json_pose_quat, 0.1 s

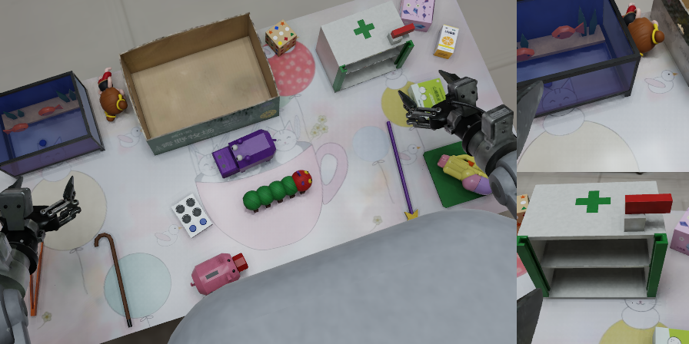R 400 -390 185, 84 12 -54, 16 -99 3, 88. L 418 322 232, 77 -24 -59, -29 -96 1, 88. Camera 99 33 1221, 21 -7 -97, -31 -95 0
{"right": {"position": [0.400, -0.390, 0.185], "rotation": [0.025, -0.873, -0.078, -0.482], "gripper": 0.088}, "left": {"position": [0.418, 0.322, 0.232], "rotation": [0.072, 0.881, -0.127, 0.449], "gripper": 0.088}}

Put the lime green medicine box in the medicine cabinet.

{"right": {"position": [0.387, -0.400, 0.163], "rotation": [0.020, -0.873, -0.062, -0.483], "gripper": 0.084}}
